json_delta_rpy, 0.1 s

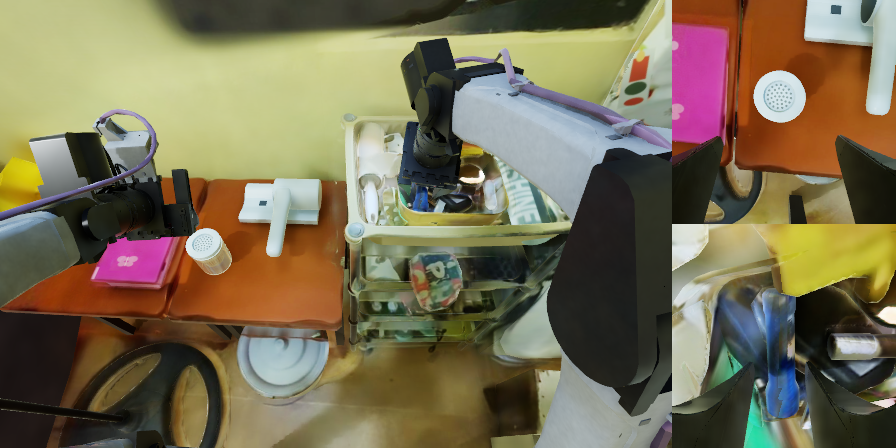R 438 -124 250, 42 -8 -91, -18 -98 1, 38. L 366 311 241, 71 6 -70, 9 -100 0, 86. Camera 53 -13 724, 54 6 -84, 6 -100 -4

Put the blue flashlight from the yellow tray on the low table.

{"left": {"grip": 1.00}}
